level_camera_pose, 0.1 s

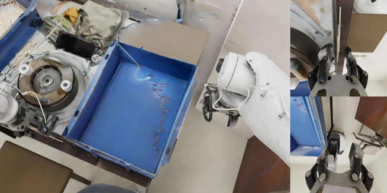R 207 769 251, 0 100 1, 95 0 -32, 67. L -385 960 261, 16 99 -6, -35 0 -94, 36. Camera 996, 0 93 37, 100 0 0
R552692313500600501595500468067 L404740315516599494465500406036

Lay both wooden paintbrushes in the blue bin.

R552692313500600501595500468068 L404742315515599494464500407034
